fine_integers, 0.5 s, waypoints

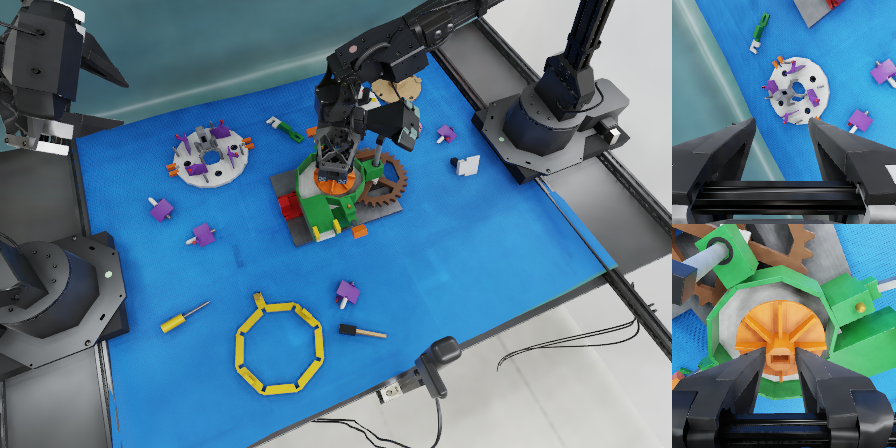R 32 -30 94, 0 2 -100, -87 50 1, 21. L 88 243 298, 22 -54 -81, -72 47 -51, 40. Camera -331 135 646, 42 -20 -89, -39 -92 2
3246,-3019,9404,-15734,27115,250,2139,8805,24269,29838,12797,-26597,9526,3988

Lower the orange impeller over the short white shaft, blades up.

3253,-3008,7640,-15804,27107,242,0,8803,24256,29857,12779,-26598,9536,4046
